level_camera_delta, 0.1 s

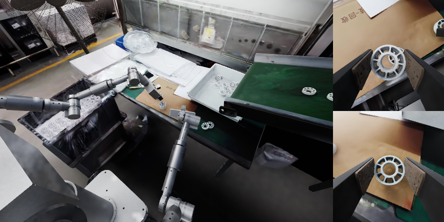R 113 774 620, 14 73 67, 98 0 -20, 46. L -49 714 724, 45 87 22, 45 0 -89, 46. Camera 814, 0 77 64, 100 0 0

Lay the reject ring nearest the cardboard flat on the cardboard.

R498499501500500500485 L500500500500500500485
